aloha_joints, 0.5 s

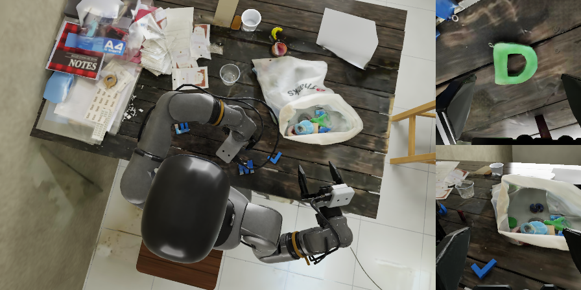R joints 18 -13 -69 -36 21 43 83, 168 -272 158, 89 39 -25, 39 -92 -7, 82. L joints -106 11 -109 11 1 -27 -57, 212 -52 33, 0 1 -100, 39 92 1, 74. Camera 60 -26 800, 15 4 -99, 26 -97 0
[-1.849, 0.196, -1.909, 0.195, 0.013, -0.477, -0.995, 0.91, 0.312, -0.234, -1.212, -0.630, 0.374, 0.745, 1.457, 1.00]

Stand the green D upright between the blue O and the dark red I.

[-1.817, 0.177, -1.926, 0.192, 0.040, -0.447, -0.972, 0.91, 0.312, -0.234, -1.212, -0.630, 0.374, 0.745, 1.457, 1.00]
